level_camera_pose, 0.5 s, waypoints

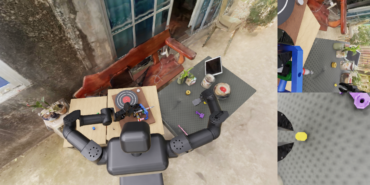R 639 1239 590, 43 88 18, -38 0 93, 22. L -16 1159 504, 73 41 55, 60 0 -80, 10. Camera 1300, -2 87 49, 100 2 0
R660810397543588518462500593022 L496790376573541555560500420010

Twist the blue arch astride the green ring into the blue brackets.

R660810397543588517462500593022 L496790377580541544549500413000
